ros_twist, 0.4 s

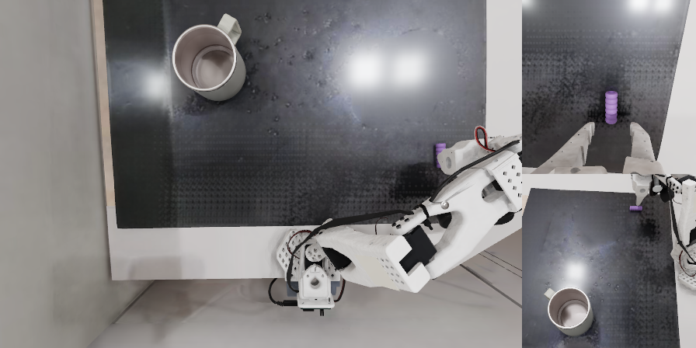R 130 -201 55, 1 2 -100, 6 -100 -2, 31. Camera 150 31 563, -8 8 -99, -3 -100 -8

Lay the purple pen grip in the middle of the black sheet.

twist: {linear: {x: 0.001, y: -0.003, z: -0.072}, angular: {x: -0.04, y: -0.03, z: -0.02}}
gripper: {position: 0.031}
